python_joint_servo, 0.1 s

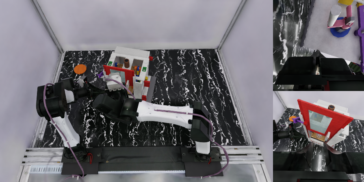R joints 76 110 99 -33 65 35, 248 103 258, 96 7 -28, 10 -99 11, 35. L joints 13 111 43 22 70 -56, 349 222 79, 45 -86 -25, 27 -14 95, 0. Camera -183 11 959, 52 1 -86, 0 -100 -1
right.servo_j([1.318, 1.919, 1.724, -0.574, 1.134, 0.610])
right.gripper.move(0.035)
left.servo_j([0.231, 1.934, 0.750, 0.376, 1.218, -0.970])
left.gripper.move(0.000)

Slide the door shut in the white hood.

right.servo_j([1.307, 1.892, 1.740, -0.497, 1.118, 0.556])
right.gripper.move(0.036)
left.servo_j([0.204, 1.957, 0.812, 0.259, 1.273, -0.882])
